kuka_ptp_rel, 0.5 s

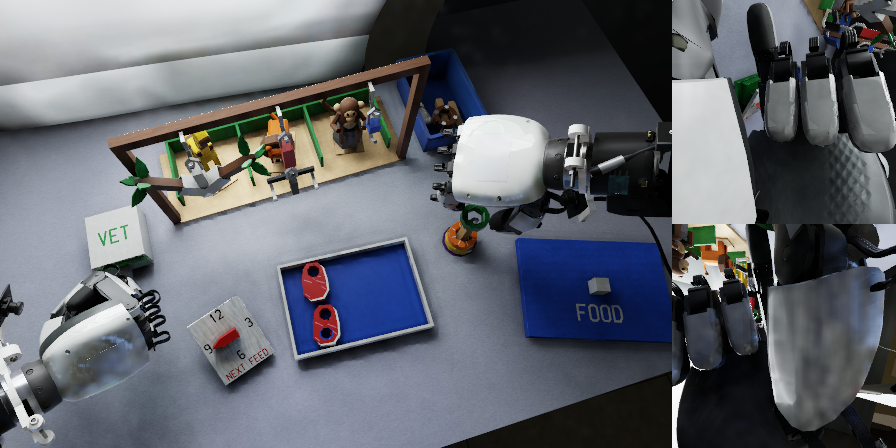R joints -34 -50 67 -75 32 -9, 417 -190 96, -15 12 -98, -60 -80 -1, 32, tips 22 103 80, 26 47 87, 23 74 8, 41 72 -2, 58 70 -13. L joints 77 -50 67 33 -63 105, 415 271 74, 49 7 -87, 12 -99 -2, 29, tips 35 -100 70, 36 -49 77, 15 -76 6, 30 -74 -6, 46 -72 -18. Camera 225 27 636, 36 -7 -93, -20 -98 0

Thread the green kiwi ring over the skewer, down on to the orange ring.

R: PTP_REL {A1 -3.44, A2 -1.97, A3 1.34, A4 6.14, A5 0.51, A6 -6.12}
R: GRIP(14.4)
L: GRIP(33.7)
